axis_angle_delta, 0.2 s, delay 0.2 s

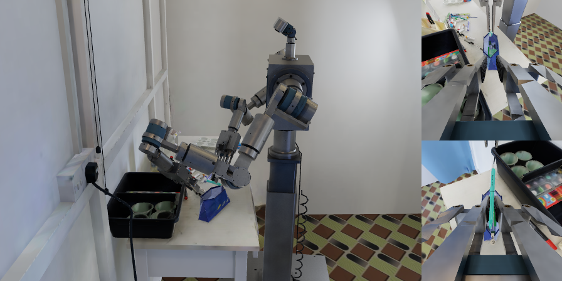R 287 281 143, 25 65 -72, 93 -36 0, 9. L 345 437 175, -27 -68 -68, -93 36 1, 19. Camera 83 1828 880, 13 -93 -34, -99 -14 0

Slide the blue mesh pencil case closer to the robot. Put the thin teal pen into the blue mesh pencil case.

right position: 0.0 0.5 -3.1; rotation: -0.34 0.94 -0.03 0.4; gripper: 0.0
left gripper: 2.0
